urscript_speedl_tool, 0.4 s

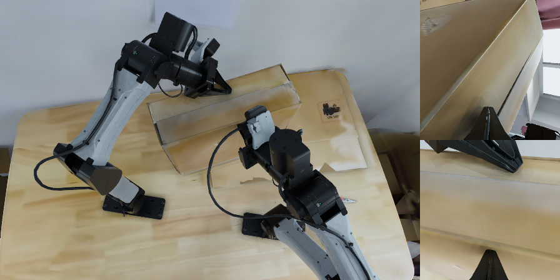R 76 628 274, -47 43 77, 85 0 53, 0. L 40 606 370, 83 56 -3, 55 -82 -14, 0. Camera 970, 0 93 36, 100 0 0

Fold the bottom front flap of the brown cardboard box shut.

speedl(in_tool([0.000, 0.000, 0.000, 0.00, 0.00, 0.00]), a=5) # right
rq_move(255) # right
speedl(in_tool([-0.001, 0.000, 0.000, 0.00, 0.00, 0.01]), a=5) # left
rq_move(255) # left
